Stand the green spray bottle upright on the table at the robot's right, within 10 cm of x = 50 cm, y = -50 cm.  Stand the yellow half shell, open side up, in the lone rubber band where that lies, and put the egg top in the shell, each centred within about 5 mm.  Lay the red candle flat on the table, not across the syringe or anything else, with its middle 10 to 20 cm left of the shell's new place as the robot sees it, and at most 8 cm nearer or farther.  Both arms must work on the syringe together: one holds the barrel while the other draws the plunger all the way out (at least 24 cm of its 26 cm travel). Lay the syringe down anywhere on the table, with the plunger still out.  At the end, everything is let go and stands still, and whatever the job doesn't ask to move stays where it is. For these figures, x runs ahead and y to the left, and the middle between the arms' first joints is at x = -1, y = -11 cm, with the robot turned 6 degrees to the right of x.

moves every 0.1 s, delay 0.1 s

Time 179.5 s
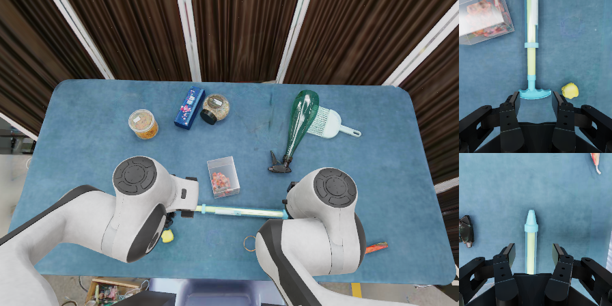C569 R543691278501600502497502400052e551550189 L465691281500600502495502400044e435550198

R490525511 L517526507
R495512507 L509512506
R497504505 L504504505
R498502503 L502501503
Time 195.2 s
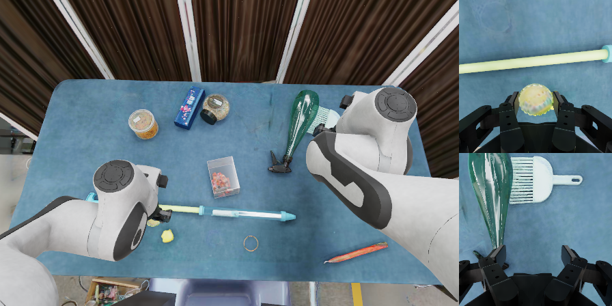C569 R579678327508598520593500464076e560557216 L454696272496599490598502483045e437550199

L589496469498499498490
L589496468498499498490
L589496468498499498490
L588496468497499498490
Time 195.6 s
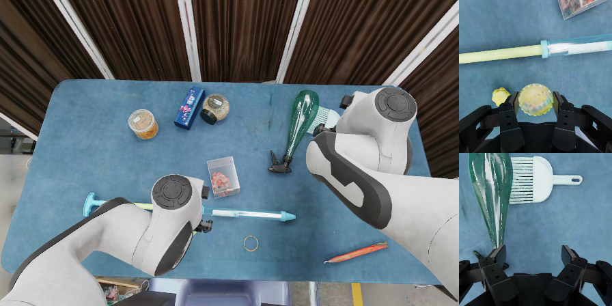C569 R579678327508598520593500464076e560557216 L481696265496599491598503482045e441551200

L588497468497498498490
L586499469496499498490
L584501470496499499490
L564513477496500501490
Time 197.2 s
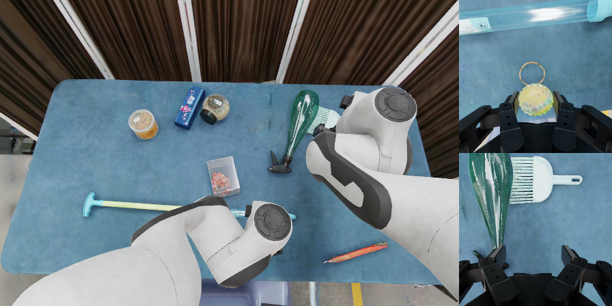C569 R579678327508598520593500464076e560557216 L521702252498599487599500484045e450557220

L494498499
L496500498
L497502497
L499502498
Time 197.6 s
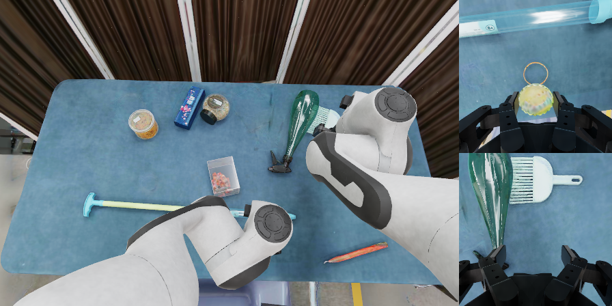C569 R579678327508598520593500464076e560557216 L519701253497599489599501483045e450556218

L501502499
L502501500
L502501500
L502501500
L502501500
L502501500
L502501500
L502501500
L502501500
L504504508
L506508516
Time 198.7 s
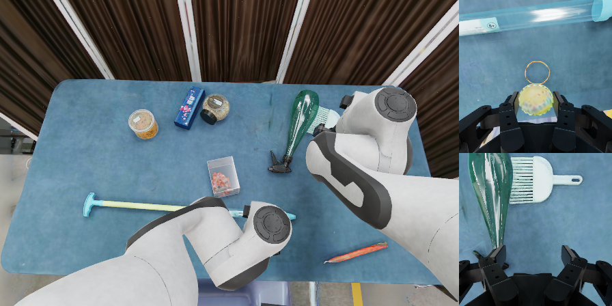C569 R579678327508598520593500464076e560557216 L519701252497599489599501484045e449556218

L506516517
L507523515
L508526509
L509527503
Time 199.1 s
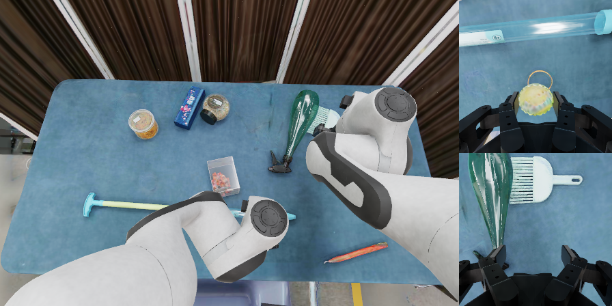C569 R579678327508598520593500464076e560557216 L518704257497599490599501485045e450558221

L509525501
L508522501
L508516502
L507511503
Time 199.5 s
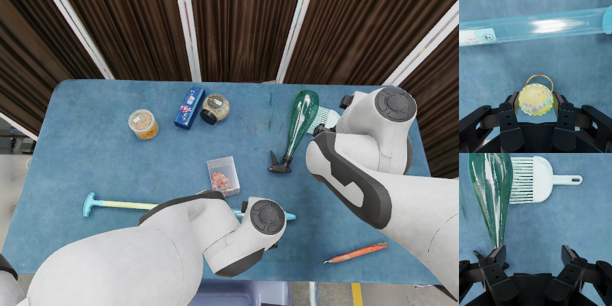C569 R579678327508598520593500464076e560557216 L519709256498599488599501485045e452560226

L507507504
L506506504
L505506504
L505506503
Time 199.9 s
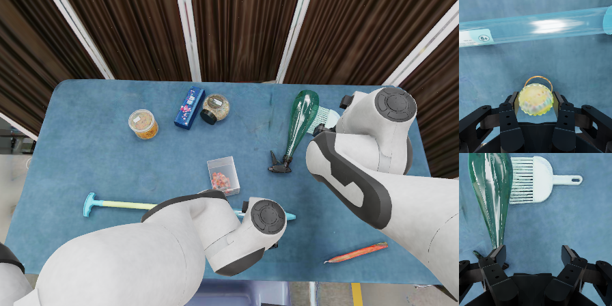C569 R579678327508598520593500464076e560557216 L519710257497599489599501484045e452561228

L504505501
L502504500
hold
hold
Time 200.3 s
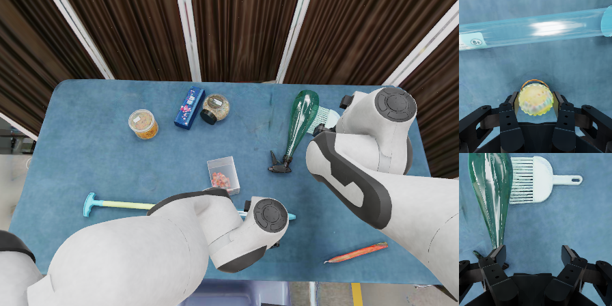C569 R579678327508598520593500464076e560557216 L521711257497599487599501484045e453562230

L499498501
L499497500
L499497500
L498498500
L498498500
L498498500
L498498500
L498498500
L498497500500500500515
L498496500500500500515
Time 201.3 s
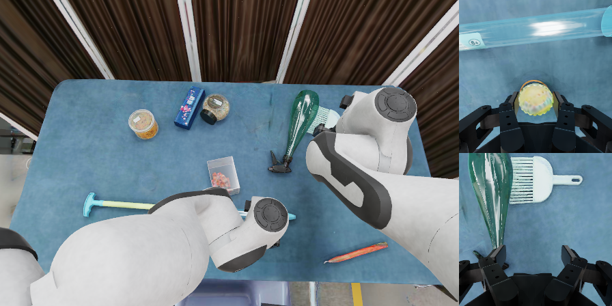C569 R579678327508598520593500464076e560557216 L521711257497599487599500484045e453563230

L498495500500500500515
L498495500500500500510
L498479500
L498464500
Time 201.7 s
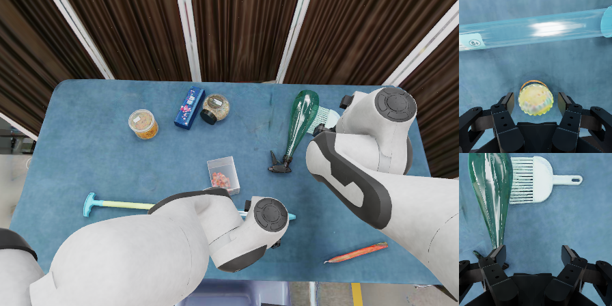C569 R579678327508598520593500464076e560557216 L521711257497599488599500484060e452561228

L483453502
L467447505501501500500
L440461510
L418478511503501500500
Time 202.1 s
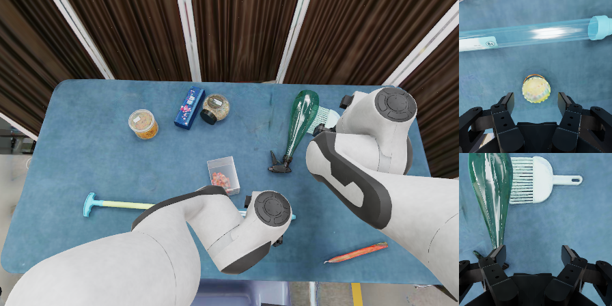C569 R579678327508598520593500464076e560557216 L519700259498599487599500484060e449557221

L405493509
L401501508503500500500
L404503508503500499500
L408502507504500498500
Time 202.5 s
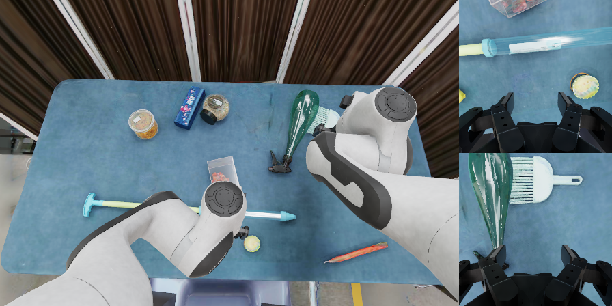C569 R579678327508598520593500464076e560557216 L490697264497599489599502484060e443552206

L411501501503500498500
L412500496504501498500
L423499490503501498500
L433499486504501499500
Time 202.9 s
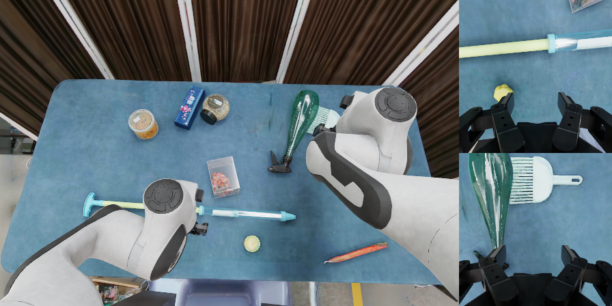C569 R579678327508598520593500464076e560557216 L468698265497599490599501484060e439551198

L457498487503501499500
L477497491503501499500
L490497495
L496498498
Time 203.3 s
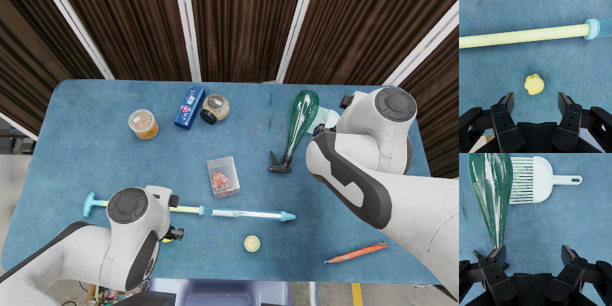C569 R579678327508598520593500464076e560557216 L455698262497600492599502484060e437550191

L497499498
L498499498
L497499498
L497499498
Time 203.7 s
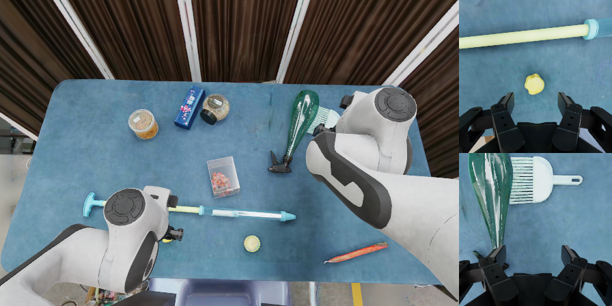C569 R579678327508598520593500464076e560557216 L455698262498600492599500484060e437550190

L497499499
L498499500
hold
hold
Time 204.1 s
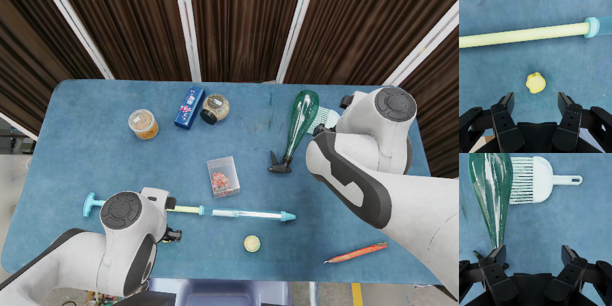C569 R579678327508598520593500464076e560557216 L454698261498600493599501483060e437550189

hold
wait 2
L501515501
L502529501
L502537501
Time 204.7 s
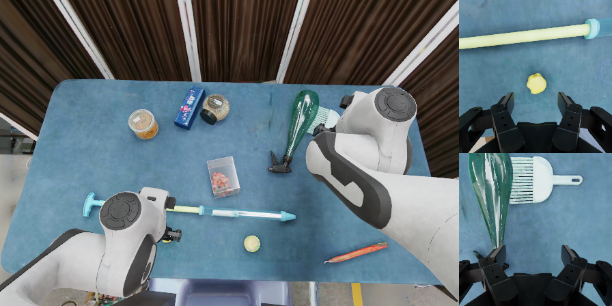C569 R579678327508598520593500464076e560557216 L454698262498600496599501483060e438550191

L503541498497499499500
L505540498496499499500
L506536498496499499500
L507527499496499500500
